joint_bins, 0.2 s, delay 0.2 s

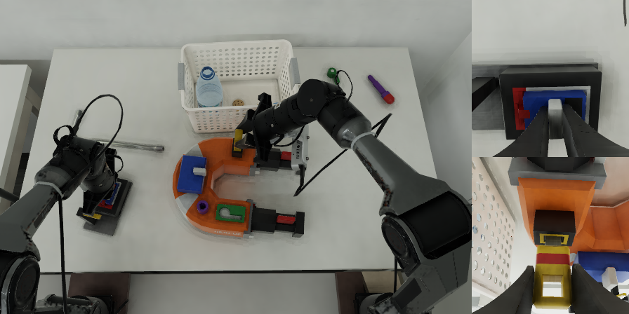R joints 25 106 -82 37 56 102, 343 -17 147, 7 58 -81, -100 10 -1, 26. L joints -9 90 -48 6 51 -89, 258 283 52, 3 11 -99, 97 -25 0, 10. Camera 2 5 856, 39 -1 -92, -1 -100 1

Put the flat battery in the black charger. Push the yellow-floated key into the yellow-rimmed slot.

128 129 131 130 125 125 37 128 128 128 128 128 128 0
